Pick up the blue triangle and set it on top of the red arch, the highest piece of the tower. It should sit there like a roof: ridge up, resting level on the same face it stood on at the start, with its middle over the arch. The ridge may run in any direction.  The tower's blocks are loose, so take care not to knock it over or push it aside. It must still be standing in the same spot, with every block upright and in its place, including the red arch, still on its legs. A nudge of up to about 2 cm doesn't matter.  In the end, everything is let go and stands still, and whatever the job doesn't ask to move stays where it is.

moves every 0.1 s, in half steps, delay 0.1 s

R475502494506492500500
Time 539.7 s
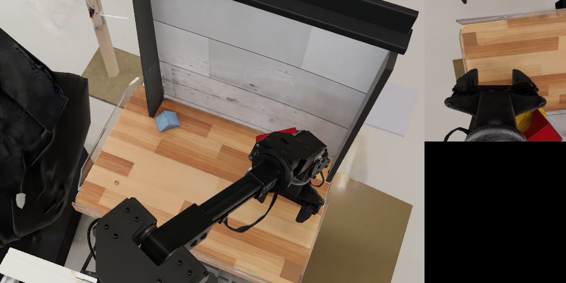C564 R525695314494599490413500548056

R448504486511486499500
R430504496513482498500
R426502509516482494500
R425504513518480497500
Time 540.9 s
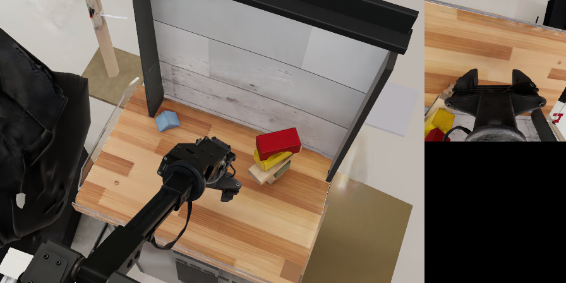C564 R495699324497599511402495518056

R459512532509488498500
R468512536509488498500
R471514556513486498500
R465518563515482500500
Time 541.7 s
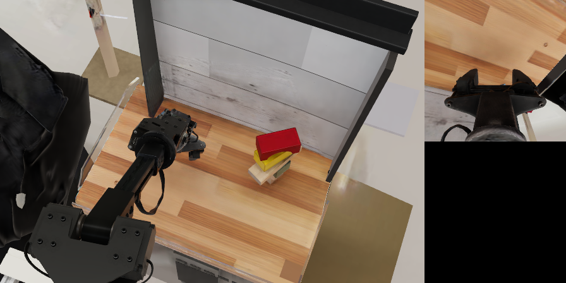C564 R482705343494597525400495497056

R489510543509490498500
R495508536511490499500
R500506535513488500500
R501504532511490499500
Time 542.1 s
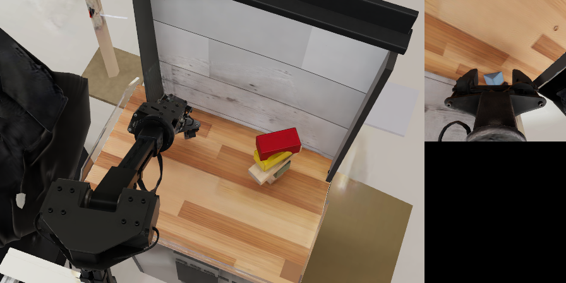C564 R479707352492595531401496486056

R501502525509494498500
R503500524509494498500
R503500518506496500500
R502500515511492499500
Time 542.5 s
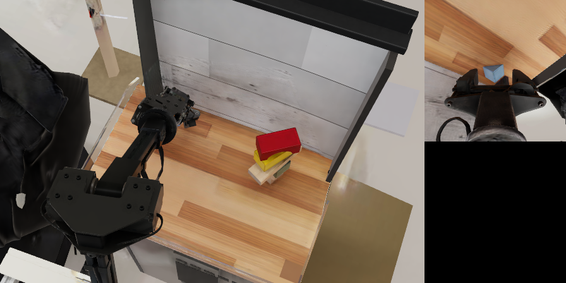C564 R479708357490593535402497479056

R504500516513488498500
R506500516513488498500
R506500514513490500500
R506498508508498500500
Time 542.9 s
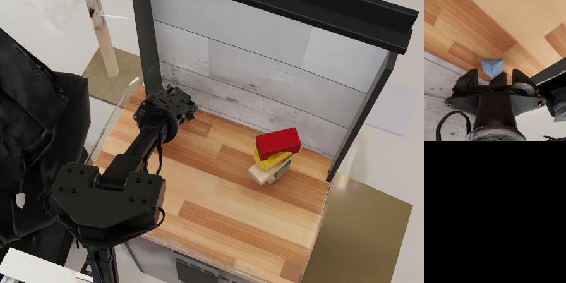C564 R477709360485590541406499467056

R511496503
R510494501
R510496501
R510494503
R510494503
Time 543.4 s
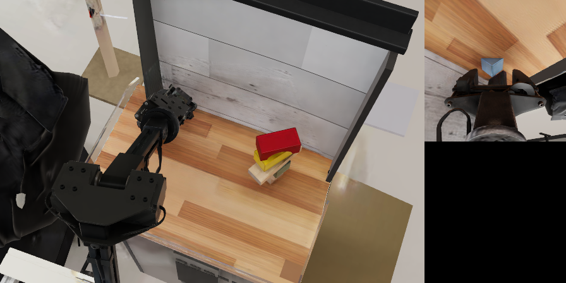C564 R477709361485590542406500467056

R506496500
R504498501
hold
hold
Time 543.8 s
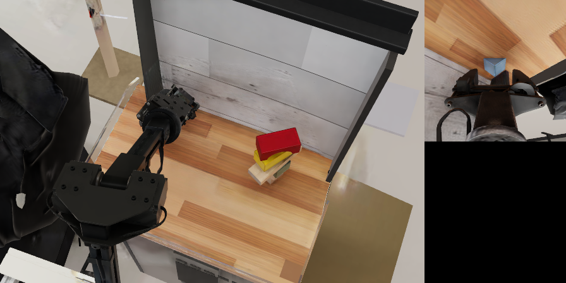C564 R478709361486589542405500468056

hold
R494510505
R491518510
R489514509
R492516506
R491514508
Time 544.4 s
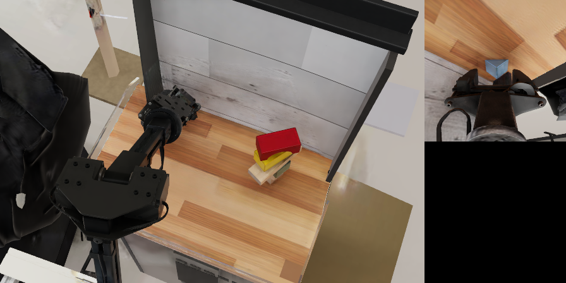C564 R479711362487589543405500470056

R490516505
R490516505
R490512505
R493510504
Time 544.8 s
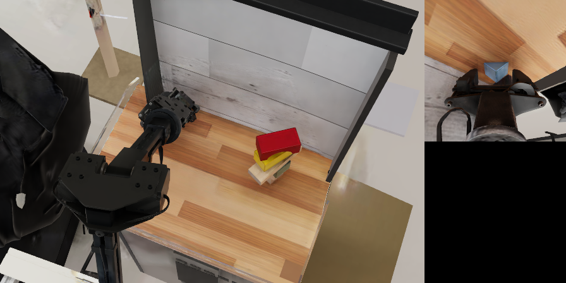C564 R478714362487589543404500471056

R493510502
R493508502501496498465
R493504502501496498465
R493502502501496498478
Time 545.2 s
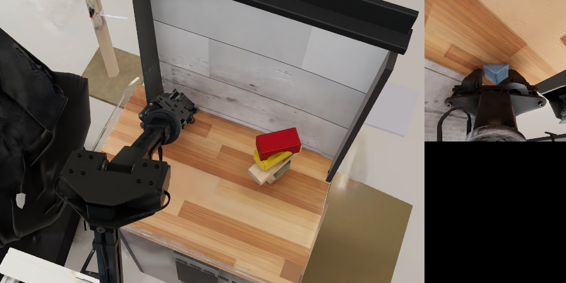C564 R478714363487589544405501470035

R494504500498498499494
R492506500
R492508498
R492506498
R496504499
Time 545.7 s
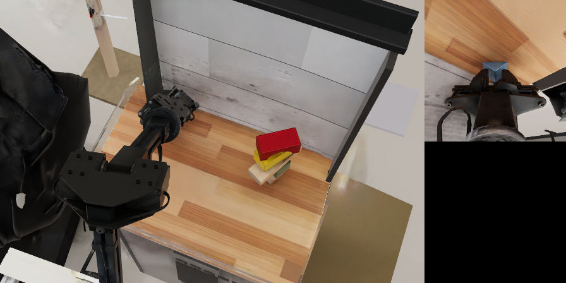C564 R478713364487588545405501470023

R494504498
R496504499
R497504497
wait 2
R496502486500484500500
R492502477500468500500
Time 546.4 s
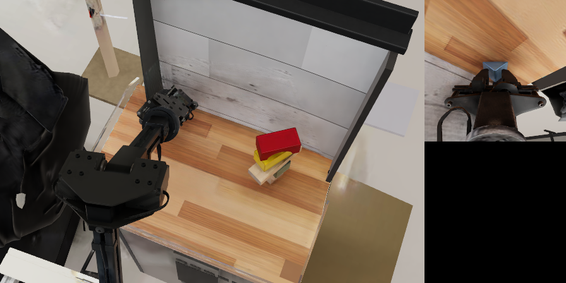C564 R478713364487588545406503467022

R491504462498466501500
R488502450494466505500
R489502447494466505500
R491502447494468505500
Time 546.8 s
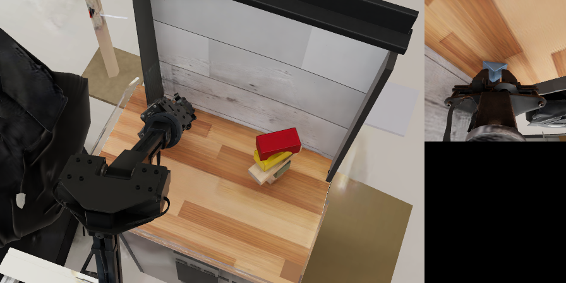C564 R474713359477588542418506443022

R492502456494474505500
R492504462495478503500
R497502474495490503534
R500500485497498503534
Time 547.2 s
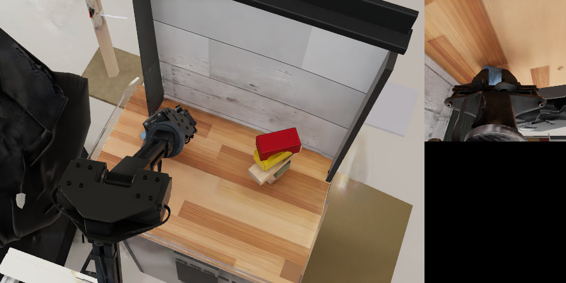C564 R472715351469589533431502428034

R504494499501500502521
R504492499
R504490501
R504490501
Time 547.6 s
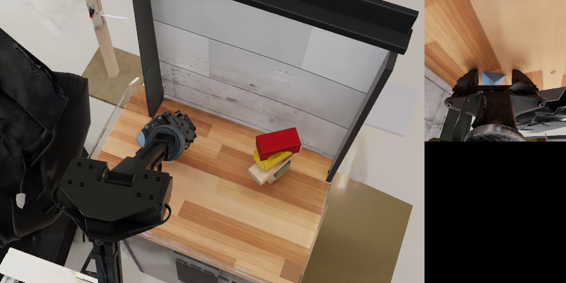C564 R472716350468589532431502427055

R504492501
R504480499489502488500
R505468497476502476500
R503464505476496468500
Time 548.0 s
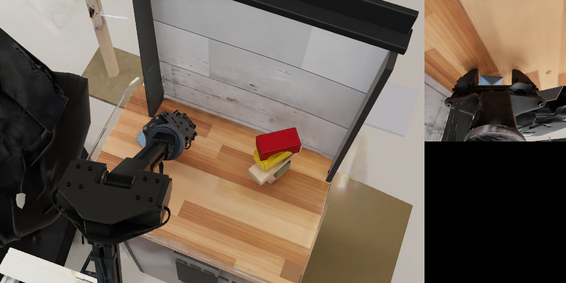C564 R473715348472593525429498430055

R495464511478492468500
R493476508478494470500
R496482507478494470500
R496490507484540483500
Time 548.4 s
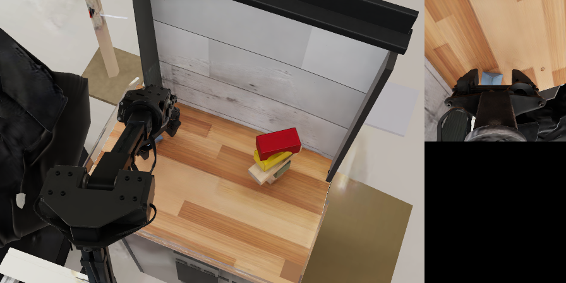C564 R474709348495600504430499429055

R496498507495586494500
R499500504499598498500
R501498504499598498500
R501498502498598499500
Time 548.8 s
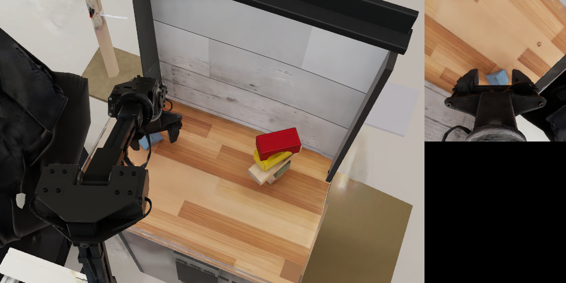C564 R473709348498600502401498484055

R503498505501598498500
R503498505501598498500
R503498505501598498500
R503498505501554498500
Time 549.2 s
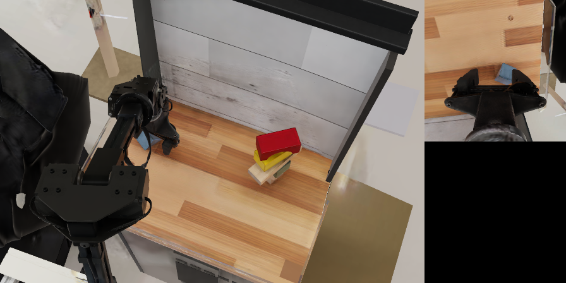C564 R474709348499600500424499566055

R503498505501510498500
R503498505
R503498505
R503498503
R503498503
R503498503
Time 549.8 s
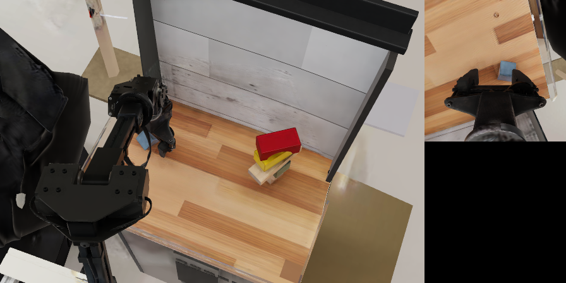C564 R474709348499600500428499570055

hold
hold
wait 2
R491500510504508495500
R479500521505518491500
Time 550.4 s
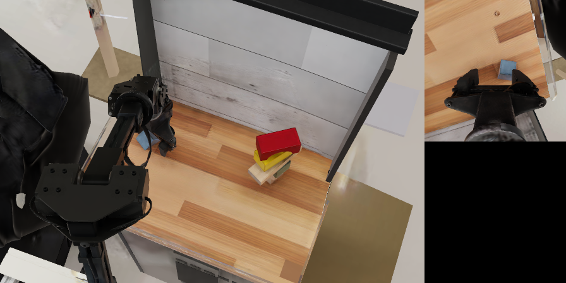C564 R475709349501600500430501572055

R475514522507518492500
R478524517505512491500
R484528512504510493500
R489518509503506497500
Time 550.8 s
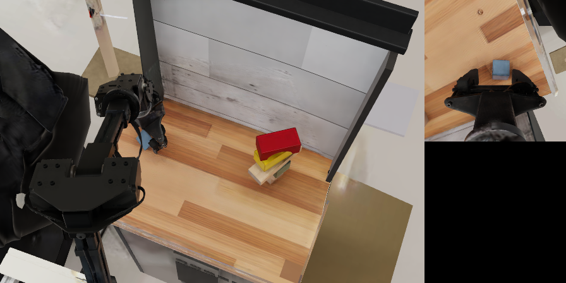C564 R472711351507600501439504579055

R492514506503502497500
R498514506505502497500
R497516503504504499500
R498518499
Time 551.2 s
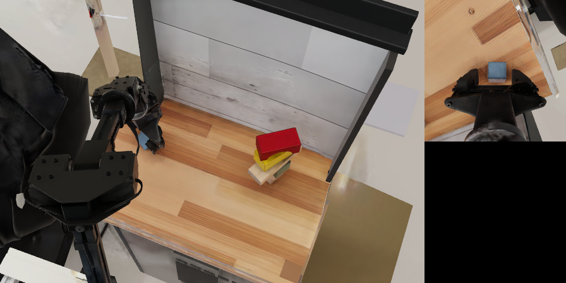C564 R471714352510599503442503581055

R498512501
R498512499
R498514499
R498512499502502499460
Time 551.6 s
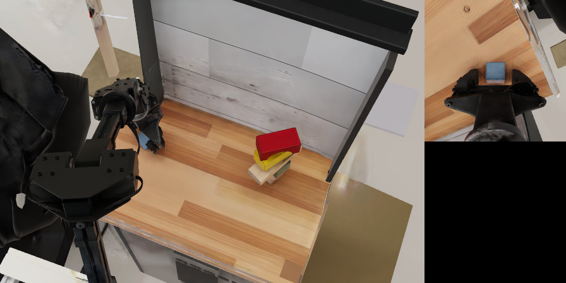C564 R471716353510599504442503581055

R499506498502502499460
R496504499500500500460
R496504499500500500472
R496502499502500501472
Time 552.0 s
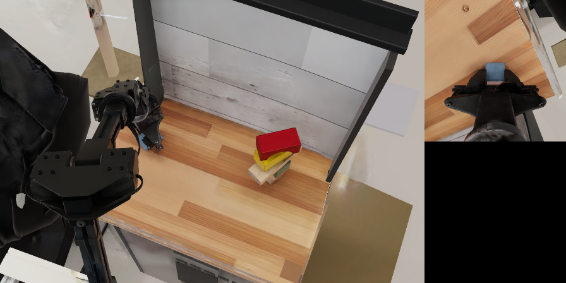C564 R472716353511599504443503582029

R496504499502500501472
R496504499
hold
R499504498
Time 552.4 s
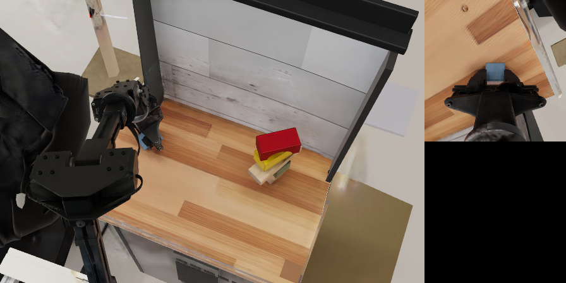C564 R472716353511599505443502582028

hold
R506482495
R511462491
R531426486
R551400482
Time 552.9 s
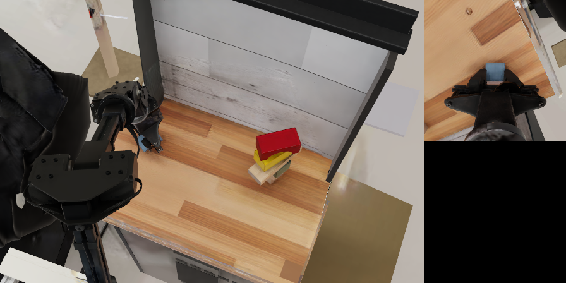C564 R472714351511599504442503581028

R573394478504504499490
R587400476504506499490
R592404473504508499490
R592406471504508499490
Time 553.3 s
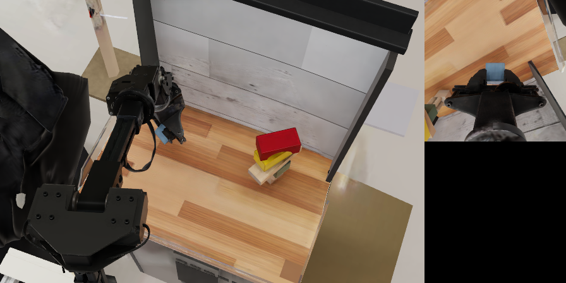C564 R486694346512599503441504580028

R592402473504506499490
R592402473505506497490
R595412468505508497490
R601418463504508499490
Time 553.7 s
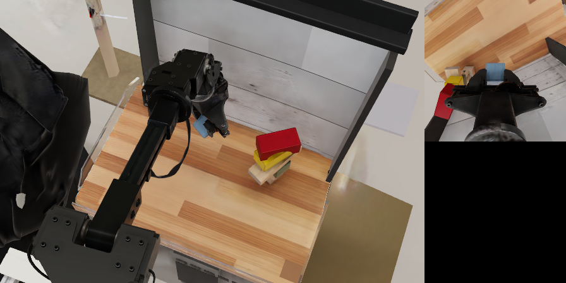C564 R502678341513599505441504580028

R591446467504506499490
R574470470504508499490
R556484475501506502490
R539484482
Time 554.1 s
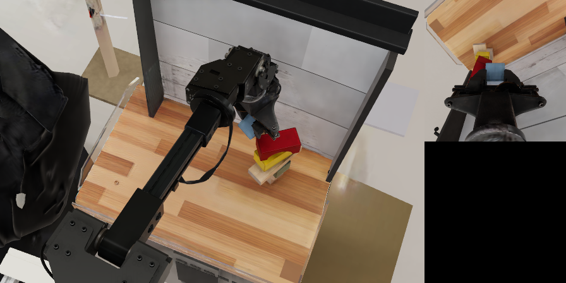C564 R516671337515599506442504581028

R529496486
R522506488
R519508491
R517508491504502501490
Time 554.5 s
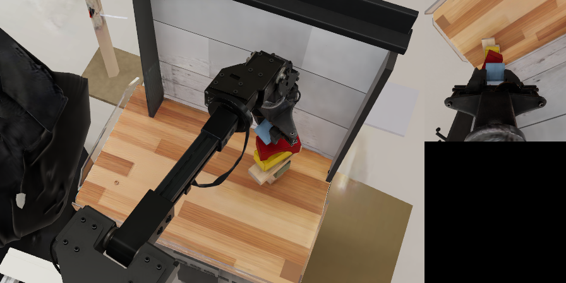C564 R521671335515599506443504582028

R517504493
R512502493
R509502497
R507508498
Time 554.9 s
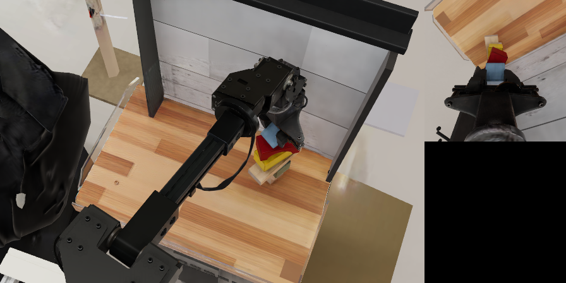C564 R523672334515599507443503582028

R506512495
R503504497
R503498497
R505496497
